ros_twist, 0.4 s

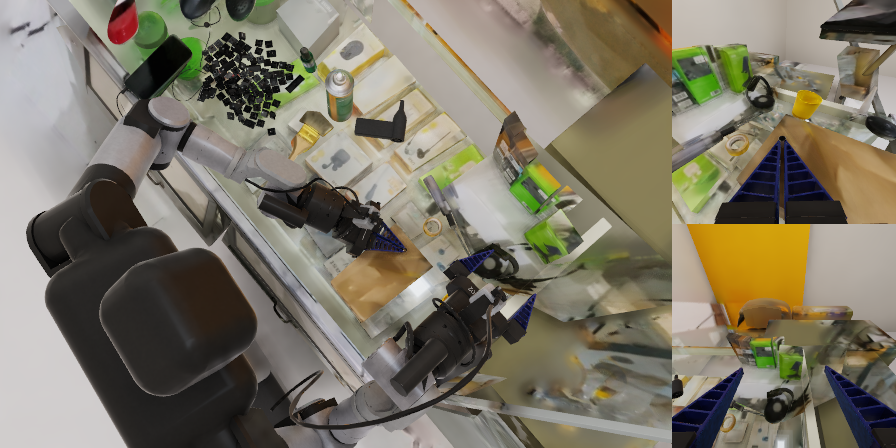R 538 -227 286, 96 13 -24, 13 -99 1, 103. L 440 -62 80, 51 -82 -26, -84 -54 4, 7. Camera 213 -160 1379, 11 16 -98, 83 -56 0

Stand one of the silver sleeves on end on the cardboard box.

right_twist: {linear: {x: 0.000, y: 0.000, z: 0.000}, angular: {x: 0.00, y: 0.00, z: 0.00}}
right_gripper: {position: 0.103}
left_twist: {linear: {x: 0.002, y: -0.004, z: -0.015}, angular: {x: -0.09, y: -0.15, z: -0.15}}
left_gripper: {position: 0.000}
